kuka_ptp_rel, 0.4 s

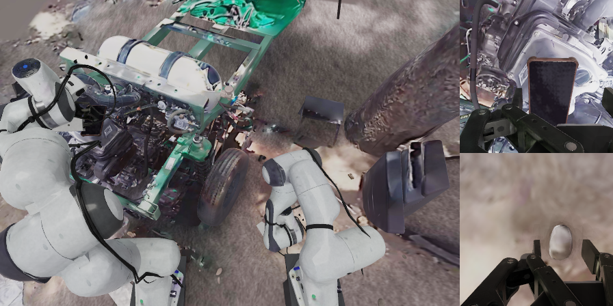R joints 17 81 -1 -132 -2 208 80, 238 -236 28, -10 -3 -99, 89 45 -10, 50. L joints 0 -17 27 -125 6 126 21, 479 560 740, 27 7 -96, -6 100 6, 88. Camera -187 36 1528, 55 -2 -84, -3 -100 1

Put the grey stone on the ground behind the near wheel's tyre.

R: PTP_REL {A1 -0.35, A2 0.08, A3 0.24, A4 0.02, A5 0.58, A6 0.04, A7 -0.80}
R: GRIP(50.7)
L: GRIP(88.0)
